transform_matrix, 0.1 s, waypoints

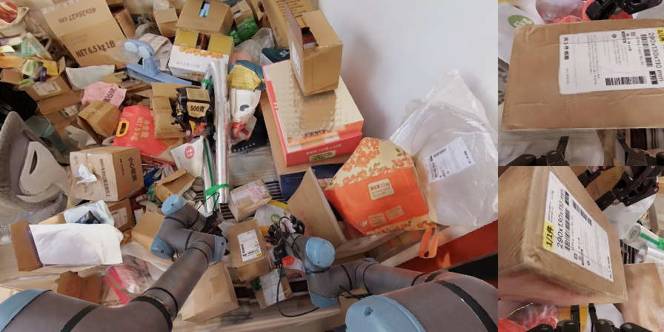R 418 -88 148, 49 33 -81, 83 11 55, 10. L 430 89 122, -33 -44 -84, -93 3 35, 50. Camera 138 41 1095, 56 -11 -82, -23 -97 -2
right matrix: -0.267 0.830 0.490 0.418 0.938 0.107 0.329 -0.088 0.220 0.547 -0.807 0.148; gripper: 0.010
left matrix: 0.125 -0.935 -0.333 0.430 -0.900 0.035 -0.435 0.089 0.418 0.354 -0.837 0.122; gripper: 0.050

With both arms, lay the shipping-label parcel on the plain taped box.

right matrix: -0.266 0.829 0.492 0.423 0.939 0.106 0.328 -0.075 0.220 0.549 -0.806 0.133
left matrix: 0.128 -0.933 -0.335 0.424 -0.900 0.033 -0.435 0.076 0.417 0.357 -0.836 0.109
